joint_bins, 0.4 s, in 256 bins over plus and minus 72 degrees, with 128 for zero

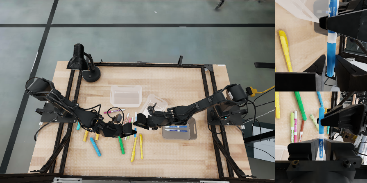R joints 15 101 62 8 13 98, -95 36 149, 1 86 -52, -1 52 86, 9. L joints -27 89 49 6 -24 -104, -140 44 152, 1 -86 -51, -2 -51 86, 10. Camera -321 27 1023, 43 0 -90, 2 -100 1

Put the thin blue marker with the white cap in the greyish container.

128 125 126 127 128 127 0 127 124 127 125 127 127 80
